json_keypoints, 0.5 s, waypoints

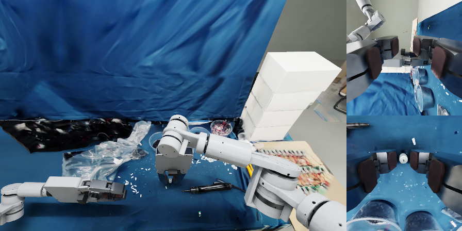R 443 -2 11, 0 6 -100, 0 100 6, 37. L 325 188 164, 0 -100 -1, 0 1 -100, 40. Base. Camera 58 1 864, 72 -1 -70, 0 -100 2
{"right": {"points": [442.4, -9.1, 131.2, 442.8, -30.8, 9.7, 442.7, 26.6, 13.1]}, "left": {"points": [325.4, 308.2, 165.4, 325.0, 188.7, 133.5, 324.8, 187.8, 193.9]}, "base": [0.0, 0.0, 0.000]}

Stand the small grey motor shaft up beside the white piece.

{"right": {"points": [439.1, -16.6, 169.9, 439.2, -37.3, 47.8, 438.7, 23.3, 52.7]}, "left": {"points": [325.3, 308.3, 165.3, 324.9, 188.8, 133.7, 324.7, 187.9, 193.5]}, "base": [0.0, 0.1, 0.002]}
